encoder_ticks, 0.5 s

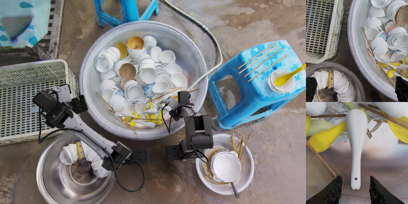R joints -1 92 29 -18 -11 -41, 237 -129 223, 18 17 -97, 64 -77 -2, 36. L joints 48 86 101 -82 15 31, 243 359 550, 44 10 -89, 23 -97 1, 94. Camera -21 24 1418, 27 -2 -96, -9 -100 0
2034,3092,2383,1849,1924,1584,36,2596,3029,3200,1115,2223,2404,94

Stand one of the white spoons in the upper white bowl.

2067,3267,2365,2044,1940,1610,37,2596,3029,3200,1115,2223,2404,94
